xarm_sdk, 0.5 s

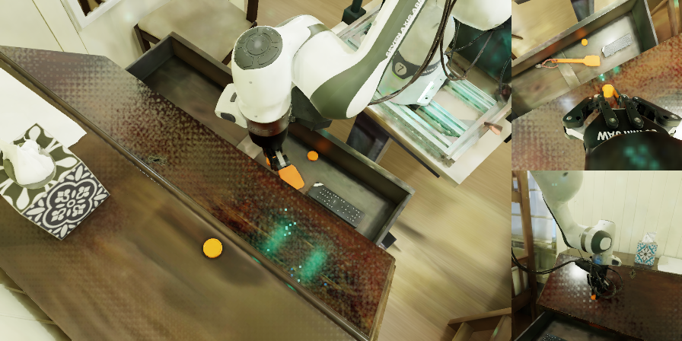R 483 -15 140, -9 4 -100, 28 96 2, 30. Camera 767 258 885, -29 -33 -90, -76 65 0
arm.set_servo_cartesian([483.3, -15.4, 139.8, 179.0, -5.5, 163.9])
arm.set_gripper_position(289)

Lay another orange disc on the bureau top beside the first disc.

arm.set_servo_cartesian([623.6, 5.6, 241.2, 179.1, -4.4, 162.5])
arm.set_gripper_position(2)
